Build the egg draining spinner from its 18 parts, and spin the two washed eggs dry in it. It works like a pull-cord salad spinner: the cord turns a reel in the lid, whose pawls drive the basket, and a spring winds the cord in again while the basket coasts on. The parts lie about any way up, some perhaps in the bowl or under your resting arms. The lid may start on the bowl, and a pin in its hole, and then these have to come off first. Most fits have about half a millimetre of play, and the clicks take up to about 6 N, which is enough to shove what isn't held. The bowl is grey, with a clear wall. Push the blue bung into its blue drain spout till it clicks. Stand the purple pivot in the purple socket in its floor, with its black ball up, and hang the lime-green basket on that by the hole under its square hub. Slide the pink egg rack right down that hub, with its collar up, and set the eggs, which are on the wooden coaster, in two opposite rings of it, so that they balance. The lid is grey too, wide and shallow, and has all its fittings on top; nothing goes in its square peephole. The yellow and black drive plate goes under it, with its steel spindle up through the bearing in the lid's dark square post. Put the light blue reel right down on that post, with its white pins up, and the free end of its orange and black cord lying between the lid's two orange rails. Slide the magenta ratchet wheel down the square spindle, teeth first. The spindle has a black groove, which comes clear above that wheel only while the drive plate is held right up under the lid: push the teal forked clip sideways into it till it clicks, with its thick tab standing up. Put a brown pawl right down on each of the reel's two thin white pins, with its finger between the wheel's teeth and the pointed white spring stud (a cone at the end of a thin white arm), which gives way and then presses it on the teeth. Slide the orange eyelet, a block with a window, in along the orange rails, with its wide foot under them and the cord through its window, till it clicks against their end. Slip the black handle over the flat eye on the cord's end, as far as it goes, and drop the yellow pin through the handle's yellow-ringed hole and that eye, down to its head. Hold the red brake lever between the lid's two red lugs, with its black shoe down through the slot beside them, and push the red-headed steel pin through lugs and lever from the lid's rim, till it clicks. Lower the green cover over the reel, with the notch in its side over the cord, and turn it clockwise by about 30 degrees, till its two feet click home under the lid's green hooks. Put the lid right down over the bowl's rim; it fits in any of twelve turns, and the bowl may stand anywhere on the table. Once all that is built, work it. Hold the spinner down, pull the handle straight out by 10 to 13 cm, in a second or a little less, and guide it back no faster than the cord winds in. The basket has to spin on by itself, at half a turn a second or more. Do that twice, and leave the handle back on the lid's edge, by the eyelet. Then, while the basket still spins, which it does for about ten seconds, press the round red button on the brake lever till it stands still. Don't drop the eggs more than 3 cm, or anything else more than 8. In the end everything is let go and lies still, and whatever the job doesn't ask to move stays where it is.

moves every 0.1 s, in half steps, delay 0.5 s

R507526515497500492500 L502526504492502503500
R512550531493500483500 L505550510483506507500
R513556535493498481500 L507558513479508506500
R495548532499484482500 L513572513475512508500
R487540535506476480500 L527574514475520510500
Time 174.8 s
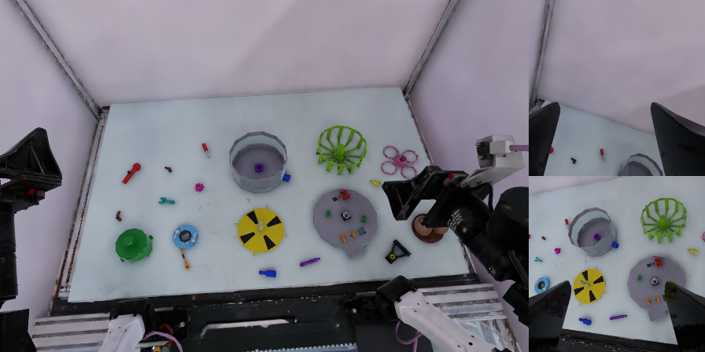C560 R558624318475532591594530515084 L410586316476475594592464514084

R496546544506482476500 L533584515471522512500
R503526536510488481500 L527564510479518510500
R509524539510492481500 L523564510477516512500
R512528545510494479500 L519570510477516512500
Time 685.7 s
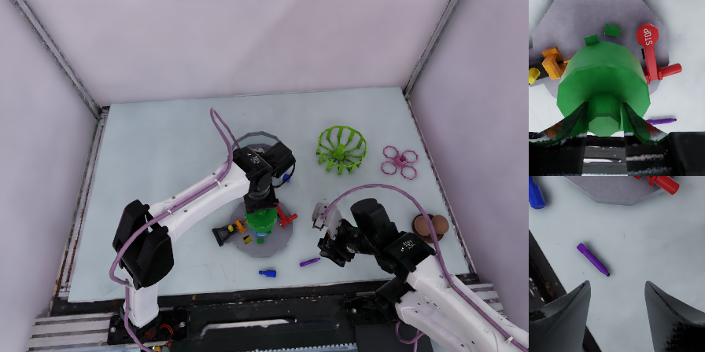C560 R533706316436571531543499590047 L492701340497596527598497520028

L495504492
L495504492
L497504492
L497504492
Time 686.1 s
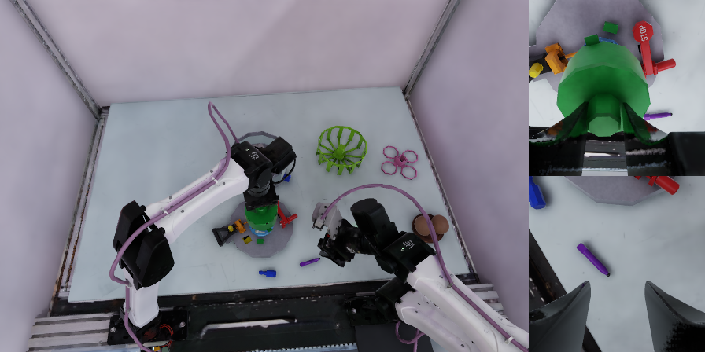C560 R533706316436571531543499590047 L492697340498596527598497520028

L497504492
L496502494
L498500496
hold
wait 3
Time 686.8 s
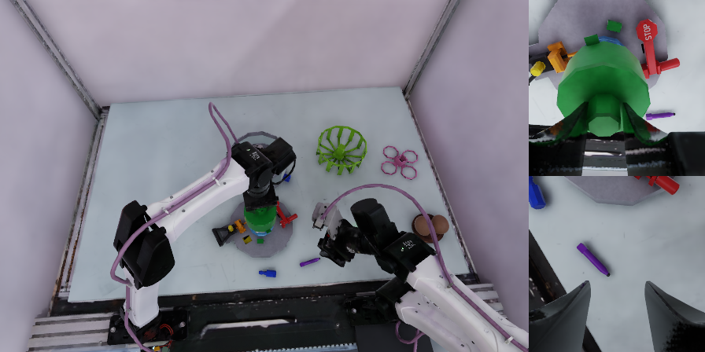C560 R533706316436571531543499590047 L492697340496597526598499520028

R523490514498516498500 L504498498500516498490
R546478528494530496500 L506496498500532498490
R565466537492544495500 L506496498502548498490
R573458542490550495500 L508492501504558498490
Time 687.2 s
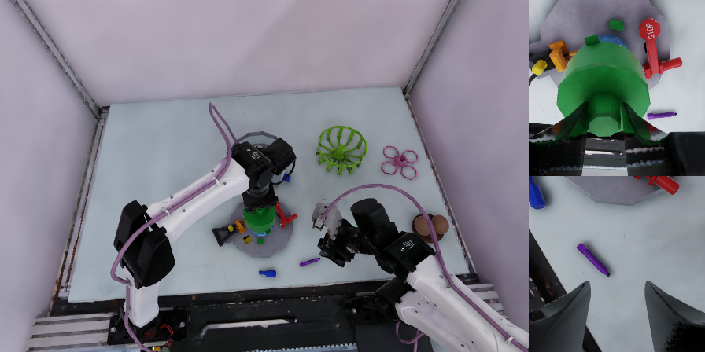C560 R533706316436571531543499590047 L491698339496597525598499520028

R573462534489550493500 L510488505504564496490
R576470530485550493500 L511480507506566495490
R578470528483550493500 L513476509507566493490
R580472529483552493500 L514476505509568493490
R578470526483552493500 L514476505509568491490
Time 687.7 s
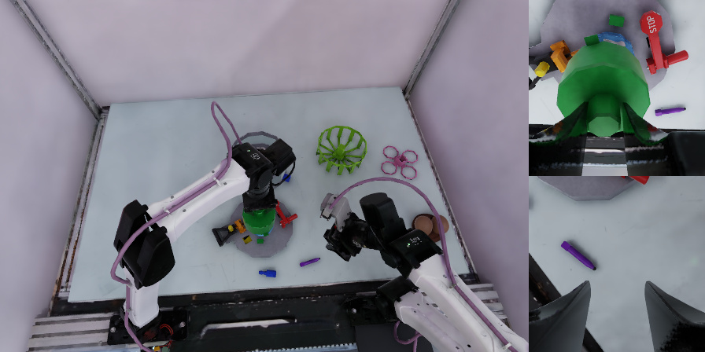C560 R539702321442571539556500583047 L491699338497597523600501510028

R576468526484552495500 L512474505509568491490
R576466524484552495500 L514472505509568489490
R578466526484552495500 L515468507509568489490
R578466524484554495500 L513470507509568489490
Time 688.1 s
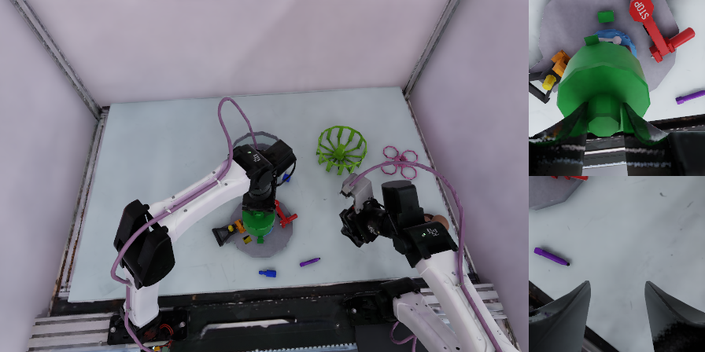C560 R550696328455574550575501566047 L491700338502598521598502482028

R578468522484554495500 L513470507507568489490
R579466520484554495500 L513470507507568489490
R579466518484556495500 L514470505507568487490
R577468518484554495500 L516470505509568487490
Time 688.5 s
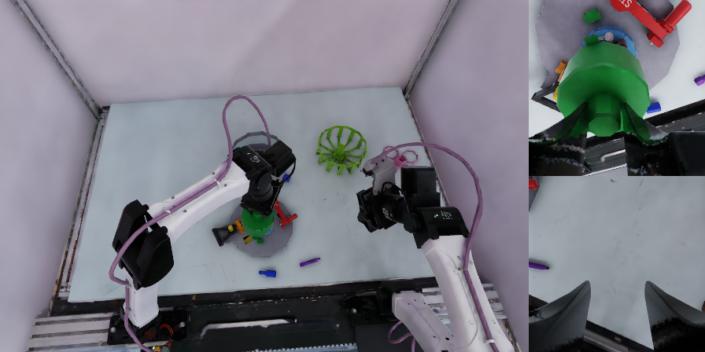C560 R561690334470578555589503545047 L492700337508598518589501455028

R571472514486550495500 L516470503509564487490
R557478509488542495500 L516470505509554487490
R550482504488536495500 L514472503507548487490
R542486501490532495500 L514472503507544489490
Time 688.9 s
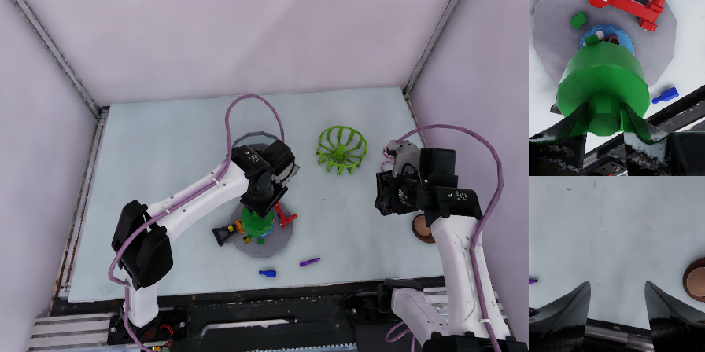C560 R573685339485582556598503521047 L492700337513598514573499432028

R538486501492528495500 L514472503507540489490
R532490499492526495500 L512472503507536489490
R524492496494520498500 L512470503505528488490
R516494495494514498500 L512472501505536488490
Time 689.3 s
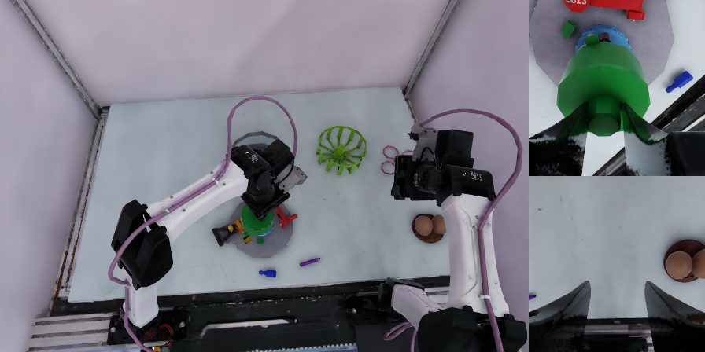C560 R582680343498584554600502499047 L492700337518598509553498415028

R513498493496510498500 L510472499505546490490
R509498493496508498500 L512472499505558490490
R509498493496506498500 L512472499503564490490
R509498493496506498500 L514472499503566488490
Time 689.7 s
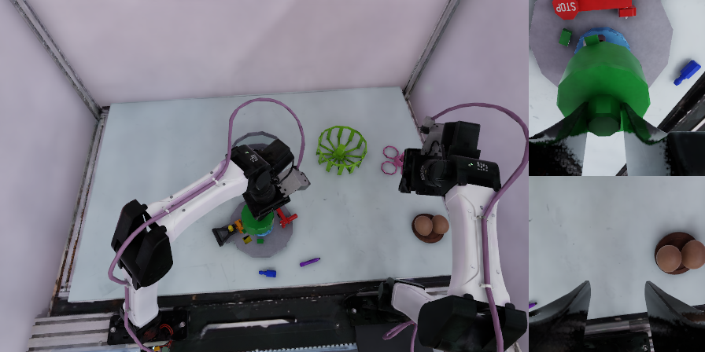C560 R586678345505586552599501488047 L493700337520598506540498408028

R508498495 L512478499503568490490
R506500496 L510484497501568492490
L510488497501568492490
L512490497499568492490
